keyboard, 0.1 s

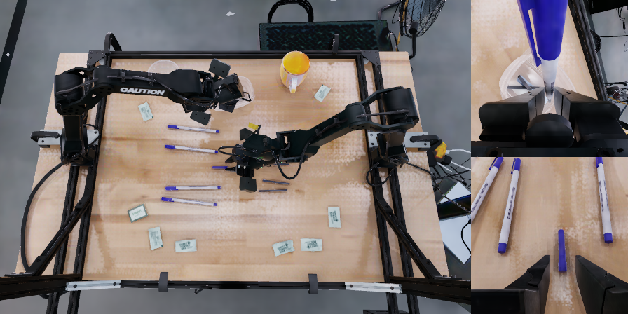R -26 941 280, -77 64 0, 1 0 100, 20. L -69 866 495, 13 78 61, 40 -61 69, 8. Camera 972, -1 95 31, 100 1 0

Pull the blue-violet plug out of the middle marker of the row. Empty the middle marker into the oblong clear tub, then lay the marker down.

L> d2 r6 s1 i2 e3 j5 x8
